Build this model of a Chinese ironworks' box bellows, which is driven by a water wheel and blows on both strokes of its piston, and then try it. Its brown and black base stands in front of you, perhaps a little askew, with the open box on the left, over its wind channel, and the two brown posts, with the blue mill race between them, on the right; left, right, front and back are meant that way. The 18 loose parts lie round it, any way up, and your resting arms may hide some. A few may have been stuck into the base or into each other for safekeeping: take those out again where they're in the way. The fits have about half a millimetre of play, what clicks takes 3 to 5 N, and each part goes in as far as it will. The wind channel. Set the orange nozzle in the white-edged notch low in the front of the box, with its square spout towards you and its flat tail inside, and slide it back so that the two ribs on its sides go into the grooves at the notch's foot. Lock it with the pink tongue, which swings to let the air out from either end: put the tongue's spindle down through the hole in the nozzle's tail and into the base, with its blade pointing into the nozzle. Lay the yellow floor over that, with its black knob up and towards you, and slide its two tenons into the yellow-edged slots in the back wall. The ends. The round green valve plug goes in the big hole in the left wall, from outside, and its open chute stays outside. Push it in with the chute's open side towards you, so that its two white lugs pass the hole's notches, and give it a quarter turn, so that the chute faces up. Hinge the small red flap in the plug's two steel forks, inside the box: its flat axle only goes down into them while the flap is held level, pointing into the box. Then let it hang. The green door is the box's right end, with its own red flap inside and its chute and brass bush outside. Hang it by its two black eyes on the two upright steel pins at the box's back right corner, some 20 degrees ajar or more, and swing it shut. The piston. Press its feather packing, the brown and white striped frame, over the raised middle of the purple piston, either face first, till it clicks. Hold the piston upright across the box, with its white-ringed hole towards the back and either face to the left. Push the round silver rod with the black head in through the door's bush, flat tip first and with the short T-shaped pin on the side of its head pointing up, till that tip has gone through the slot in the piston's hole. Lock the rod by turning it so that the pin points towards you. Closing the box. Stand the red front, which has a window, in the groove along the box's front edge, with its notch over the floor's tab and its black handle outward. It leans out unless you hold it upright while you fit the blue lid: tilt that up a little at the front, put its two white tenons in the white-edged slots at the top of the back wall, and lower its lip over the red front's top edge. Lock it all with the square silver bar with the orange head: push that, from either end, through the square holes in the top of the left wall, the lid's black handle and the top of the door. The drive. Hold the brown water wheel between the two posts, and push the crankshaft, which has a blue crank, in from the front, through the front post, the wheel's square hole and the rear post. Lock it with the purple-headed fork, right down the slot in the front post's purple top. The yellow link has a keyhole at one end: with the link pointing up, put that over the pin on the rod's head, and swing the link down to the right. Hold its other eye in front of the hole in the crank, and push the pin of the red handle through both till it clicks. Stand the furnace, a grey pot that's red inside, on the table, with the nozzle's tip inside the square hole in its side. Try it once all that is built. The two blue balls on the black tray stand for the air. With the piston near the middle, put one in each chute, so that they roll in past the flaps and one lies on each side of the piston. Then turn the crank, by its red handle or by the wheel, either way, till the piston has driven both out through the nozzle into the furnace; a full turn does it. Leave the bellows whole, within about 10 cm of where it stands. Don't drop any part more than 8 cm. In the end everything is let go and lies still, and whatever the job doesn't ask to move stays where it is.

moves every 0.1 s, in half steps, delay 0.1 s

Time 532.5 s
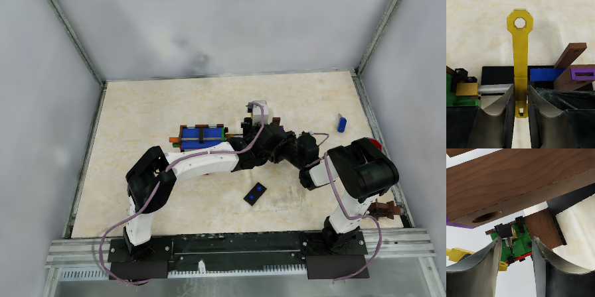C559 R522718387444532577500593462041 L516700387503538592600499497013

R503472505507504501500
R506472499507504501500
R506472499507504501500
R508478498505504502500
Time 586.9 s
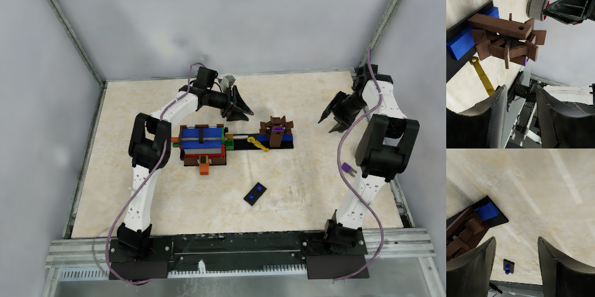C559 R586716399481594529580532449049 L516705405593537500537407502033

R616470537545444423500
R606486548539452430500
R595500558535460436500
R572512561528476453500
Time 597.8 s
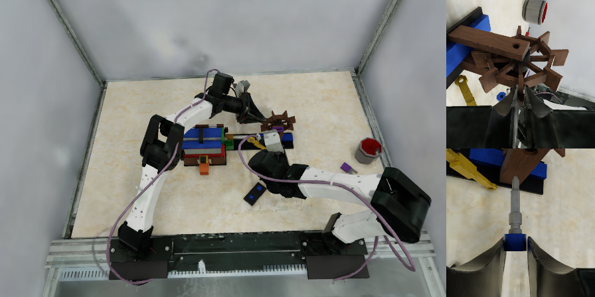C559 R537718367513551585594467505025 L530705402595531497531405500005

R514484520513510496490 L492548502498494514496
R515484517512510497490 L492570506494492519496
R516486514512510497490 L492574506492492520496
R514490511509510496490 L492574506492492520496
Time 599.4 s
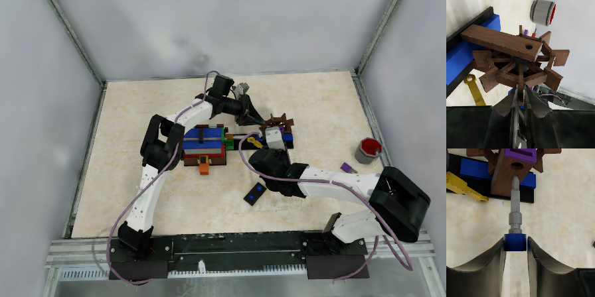C559 R539715369518545587594466498025 L529713402593538499538408503005

L503482501
L503482501
L503482501
R501502506 L503478501
R503502514501500497490 L504474498
R502502521 L504474498
R497502526 L504472498
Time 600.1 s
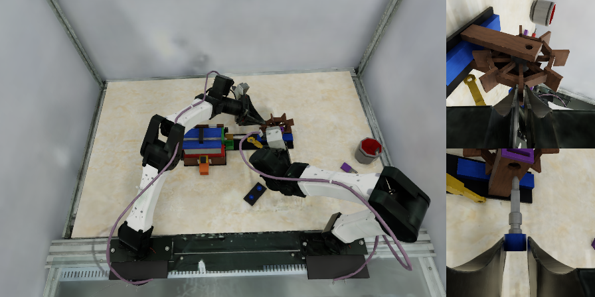C559 R540716370520545587593464497025 L529713402593538499538408503005

R494498525 L504470498
R490494525503494505490 L504470498
R485494525503494505490 L504468498
R484496521503492505490 L504468498
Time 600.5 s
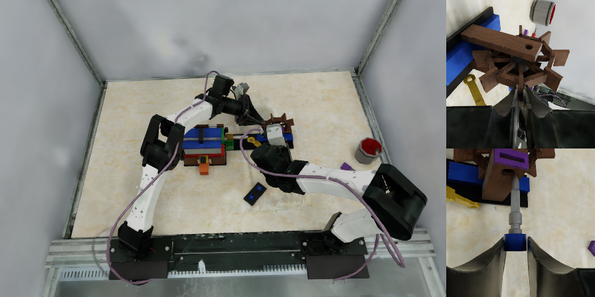C559 R542716373521545587593463496024 L529713402593538499538408503005

R483496520503494505490 L505468497
R484494521502494508490 L505468497
R482494522503496510490 L505468497
R481494520503496510490 L505468496
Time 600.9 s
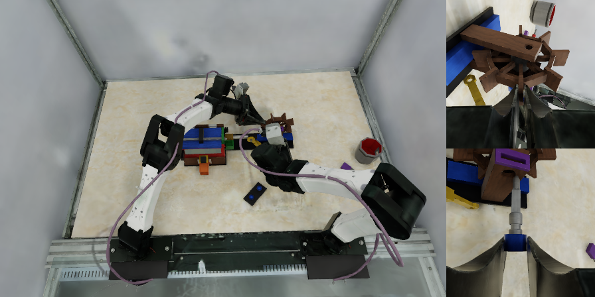C559 R542717374521545587592461498024 L529713403592538500538408503005

R481492520504496509490 L505470496
R482490518505496511490 L505470496
R480488519505496511490 L504472494
R480488519506496513490 L504472494503504496496
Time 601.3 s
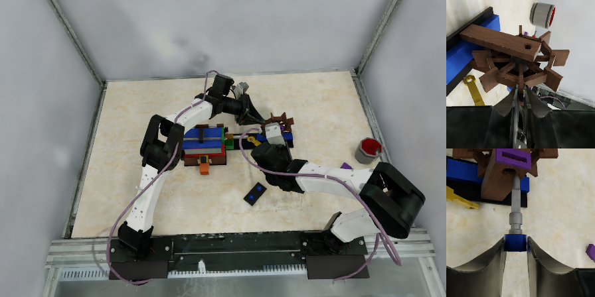C559 R542717374521545587592460498024 L529712403592539501539408504005

R480488519506496513490 L504476494503504496496
R481490516506498513490 L504480494503504496496
R482490513505498511490 L501500493
R483490511504498509490 L499528494496504502496
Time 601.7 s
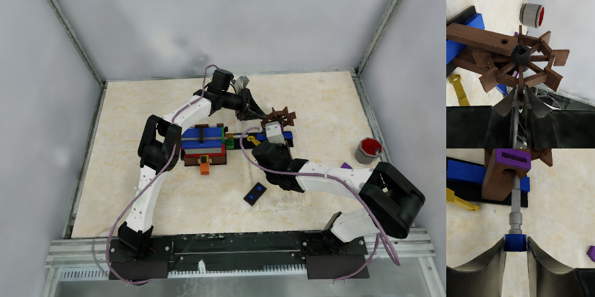C559 R542717375521545587592461498024 L529703403594535502535406500005

R482490509504498509490 L499546494494504505496
R482490509504498509490 L499546494494504505496
R482490509504498509490 L499544494494504505496
R482490509504498509490 L499542494494504505496
R482490509504498509490 L499542494494504505496
R482490509504498509490 L499540494493502504496
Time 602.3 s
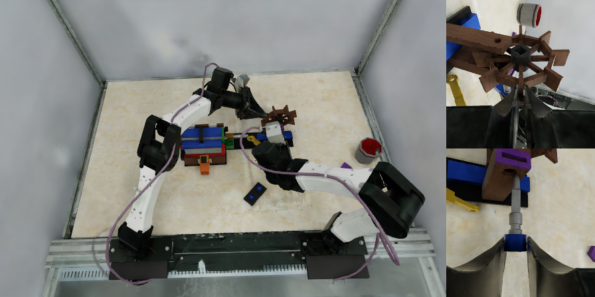C559 R542717375521545587592461498024 L530704403594535501535406499005

R482490509504498509490 L497534495493502504496
R482490509504498509490 L496526493493500504496
R482490509504498509490 L496520493494500505496
R482490509504498509490 L496518493494500505496
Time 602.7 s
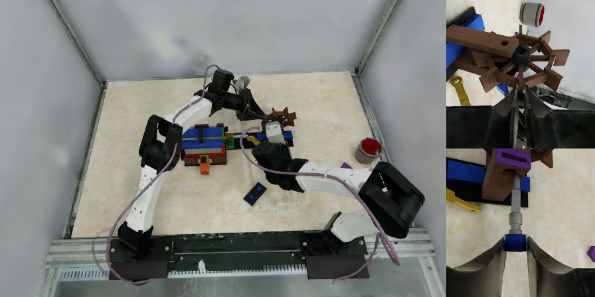C559 R542717375521545587592461498024 L530706403594535501535406499005

R484490508504498509490 L496518493494500505496
R482490509504498509490 L496518493493500504496
R482490509504498509490 L496516493493500504496
R482490509504498509490 L496516493495500503496
R482490509504498509490 L497514495495500503496
R482490509504498509490 L499512494
R482490509504498509490 L499508494
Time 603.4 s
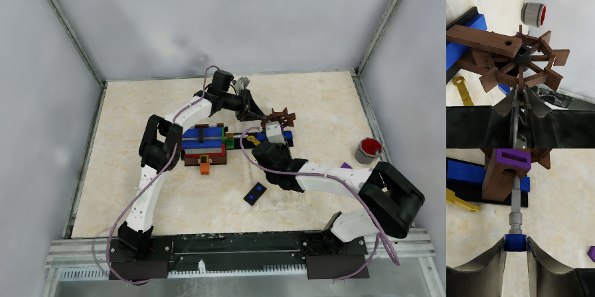C559 R542717375521545587592461498024 L529707403594535501535406499005

R484490508504498509490 L499508494
R482490509504498509490 L499508494
R482490509504498509490 L499506494
R482490509504498509490 L499506494
R482490509504498509490 L501506493
R482490509504498509490 L499506494
R484490508504498509490 L501506493
R484490508504498509490 L501504493
R482490509504498509490 L502504495
R482490509504498509490 L502504495
R482490509504498509490 L501504493
R483490502504498509490 L500506496
R483490497504498509490 L500510496
R484490494504498509490 L500510496
R484490490504498507490 L501514497
R485490487504498507490 L499516498
R488490486504498507490 L499518498
R488490486504498507490 L499514498
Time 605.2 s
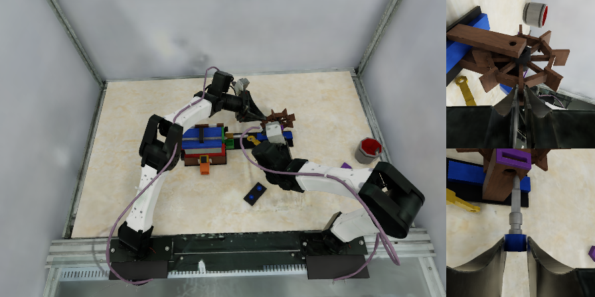C559 R541717375520545587593463498024 L529709403593536500536407501005

R494492483 L500508500
R499494480
R501496479 L501502502
R504496480
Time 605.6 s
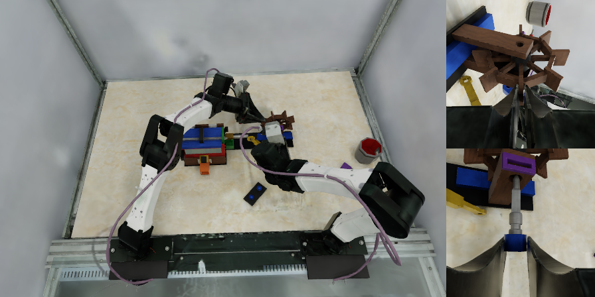C559 R539716375518544588594466498024 L529710403593536500536407501005

R506498479
R506498481
R506498481
R509500482
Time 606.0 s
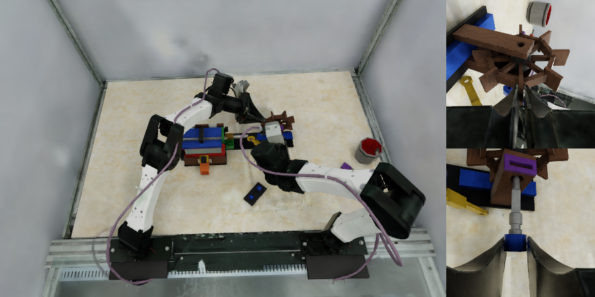C559 R539715375517544588594467498024 L529711403593537500537407501005

R511504486497502495490
R514510488496502493490
R513512491496502491490
R513510494496502493490
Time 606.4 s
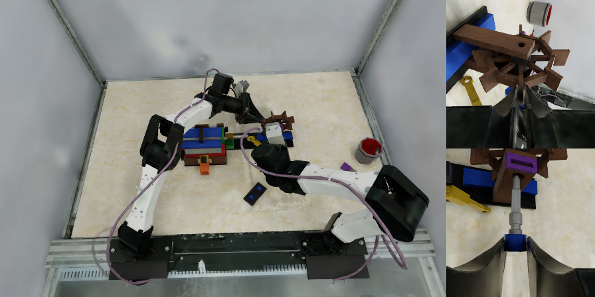C559 R539715373516545588594467499024 L529711403593537500537407501005

R510504497
R506502499
R505500502
hold
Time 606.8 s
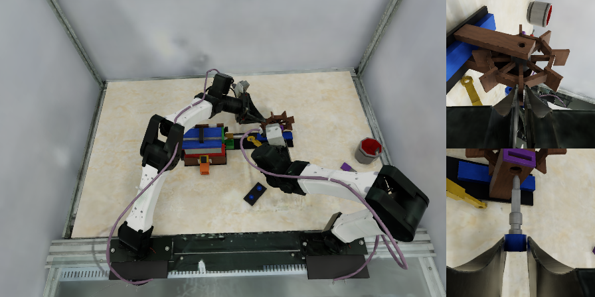C559 R540716373518545587594465499024 L529711403593537500537407501005

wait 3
R499500503
R496500502498498496490
R496500502497496495490
R495500504496494493490
R496500506497496495490
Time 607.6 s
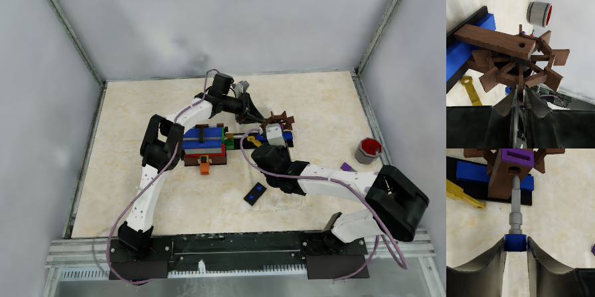C559 R540716373518545587593464499024 L529711403593537500537407501005

R495500509496496495490
R493500512
R492498515
R489496519
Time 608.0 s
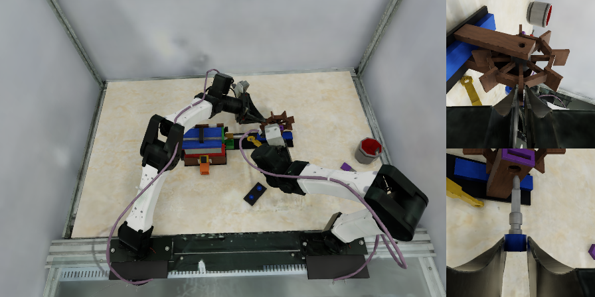C559 R541716373519545587592461500024 L529711403593537500537407502005

R486494520
R483492524500494504490
R479488526501494506490
R477488527502494508490
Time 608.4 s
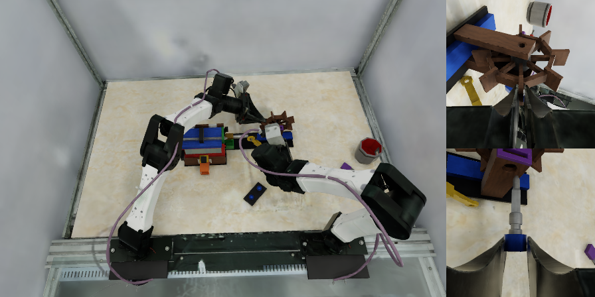C559 R542717374521545587591459499024 L529711403593537500537407502005

R475490526502494508490
R474490524500492509490
R473488522500492509490
R473488522501494511490
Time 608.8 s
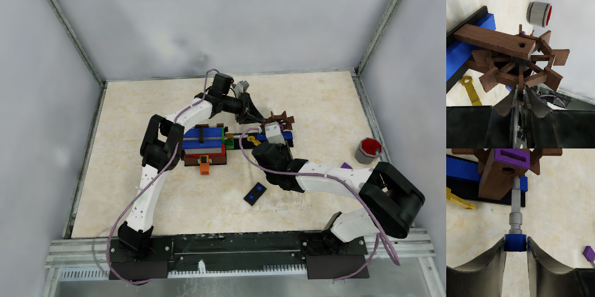C559 R543717375521545586591458500024 L529711403593537500537407502005

R472488520502494513490
R472488520502494513490
R472488520502494513490
R472488520502494513490
R472488520502494513490
R472488520502494513490
R472488520502494513490
R472488520502494513490
R472488520502494513490
R472488520503494514490
R472488520503494514490
R472488520503494514490
R472488516503494514490
R471488510503494514490
R471488505503494514490
R471488501503496514490
R470488499503494514490
R473488495502496513490
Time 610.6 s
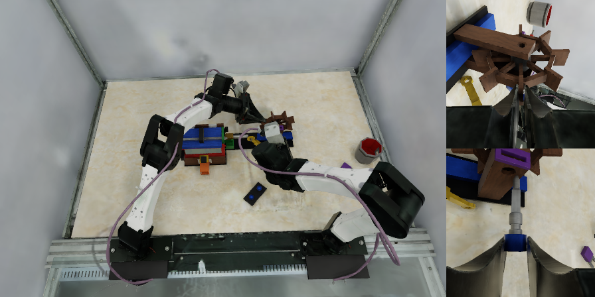C559 R543717375522546586590457500024 L529711403593537500537407502005

R476488496502496513490
R476488496501496511490
R481488498500496509490
R481488498500496509490
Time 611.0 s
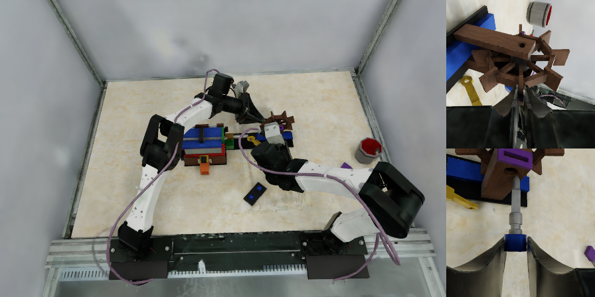C559 R542717375521545587591459500024 L529711403593537500537407502005

R483488497501496506490
R483490497499494507490
R486490498501496506490
R490492498500496504490
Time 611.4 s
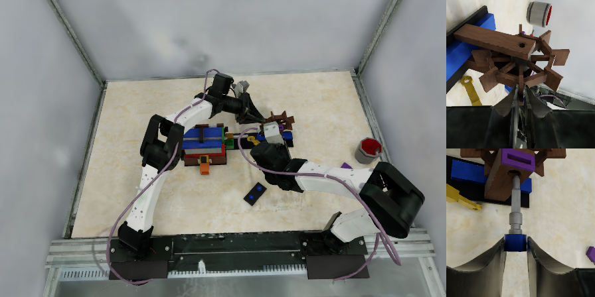C559 R540716374519546587592461501024 L529711403593537500537407502005

R495496498
hold
hold
hold
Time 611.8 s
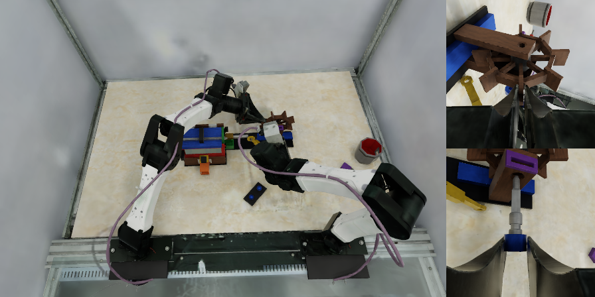C559 R539715374517546587592462502024 L529711403593537500537407502005

hold
R501500502
R502500504
R501500506
R502500508
R503500510
R502500513
R499500512
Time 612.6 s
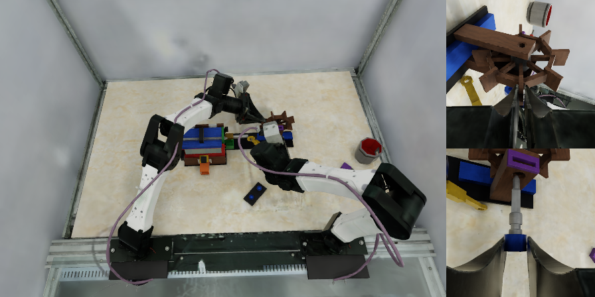C559 R539716374517547587593462503024 L529711403593537500537407502005

R500498513
R502498513
R502498513
R502500513
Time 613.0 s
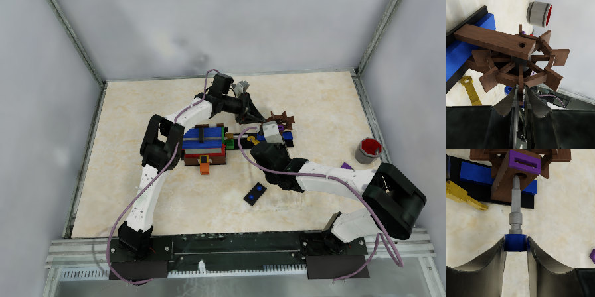C559 R539715374516547587593462503024 L529711403593537500537407502005

R501500511
R500500509
R499502507
R500502504
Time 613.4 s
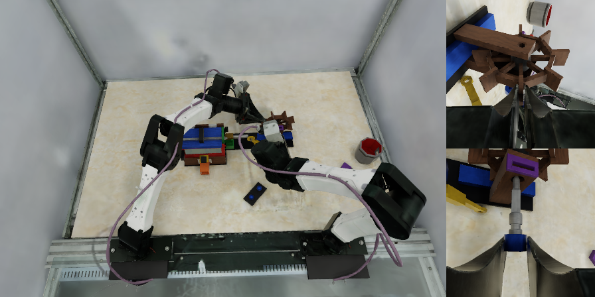C559 R539715375517546587592462502024 L529711403593537500537407502005

hold
hold
hold
hold
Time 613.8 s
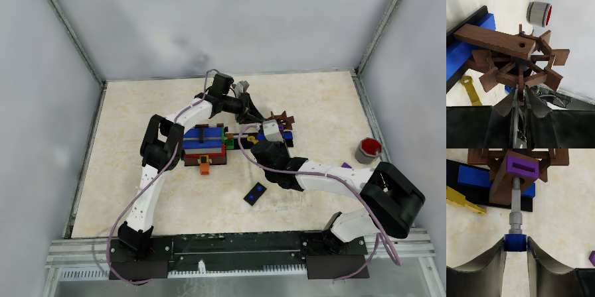C559 R539715376517546587592462502024 L529711403593537500537407502005

R501502502
R502502504
R502502508
R502500508
R501500511
R499500512
